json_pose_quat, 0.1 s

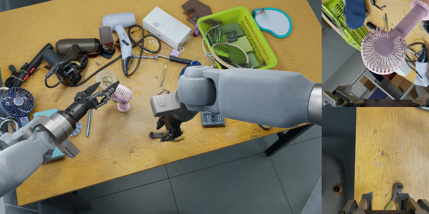R 405 -44 119, 1 30 -96, 100 -1 1, 36. L 599 60 155, 58 -77 -26, 48 58 -66, 97. Camera 128 40 1065, 35 -11 -93, -29 -96 0
{"right": {"position": [0.405, -0.044, 0.119], "rotation": [0.102, -0.702, -0.696, -0.110], "gripper": 0.036}, "left": {"position": [0.599, 0.060, 0.155], "rotation": [0.406, 0.072, 0.791, -0.453], "gripper": 0.097}}

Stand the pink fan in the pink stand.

{"right": {"rotation": [0.103, -0.702, -0.696, -0.109], "gripper": 0.037}, "left": {"position": [0.604, 0.064, 0.162], "rotation": [0.406, 0.073, 0.790, -0.453], "gripper": 0.098}}
